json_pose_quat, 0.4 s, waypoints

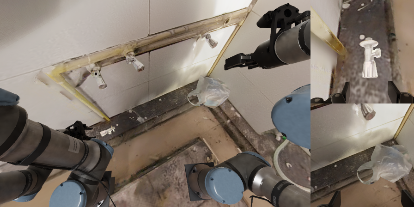R 377 -337 580, 48 0 -88, 0 -100 0, 88. L 301 344 103, 29 -41 -86, -90 -41 -10, 59. Camera 73 -1 912, 46 -7 -89, -8 -100 4
{"right": {"position": [0.377, -0.337, 0.580], "rotation": [0.002, 0.970, -0.001, 0.245], "gripper": 0.088}, "left": {"position": [0.301, 0.344, 0.103], "rotation": [0.096, 0.805, -0.532, 0.243], "gripper": 0.059}}

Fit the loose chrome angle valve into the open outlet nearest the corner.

{"left": {"position": [0.323, 0.300, 0.026], "rotation": [0.097, 0.802, -0.536, 0.244]}}
